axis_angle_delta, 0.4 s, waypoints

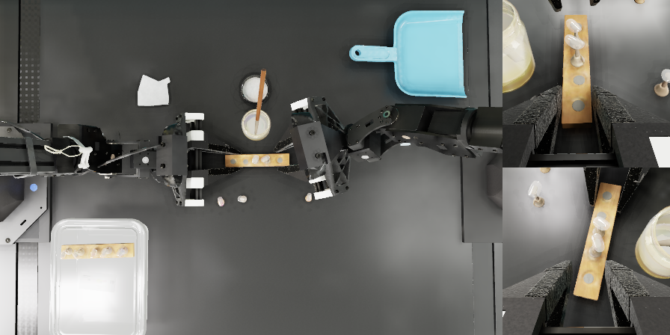R 39 -46 43, -18 71 -68, 97 24 -1, 26. L 38 35 13, -1 -92 -38, -100 1 1, 20. Camera 1 -4 778, 3 1 -100, -1 -100 -1

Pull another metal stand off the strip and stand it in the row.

right position: 0.6 0.7 0.8; rotation: 0.88 -0.02 -0.48 1.7; gripper: 2.7
left position: 0.0 0.0 0.0; rotation: -0.35 0.59 0.73 0.1; gripper: 0.0
